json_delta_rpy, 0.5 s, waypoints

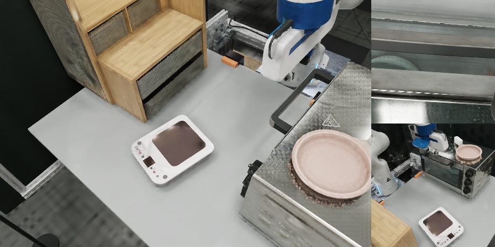R 354 126 279, 1 12 -99, -100 3 0, 49. Camera 828 285 715, -42 -44 -79, -64 76 -8

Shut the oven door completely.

{"arm": {"position": {"x": -0.1, "y": -16.7, "z": 20.3}, "rotation": {"roll": -2.0, "pitch": 0.2, "yaw": 0.0}, "grip": 0.70}}
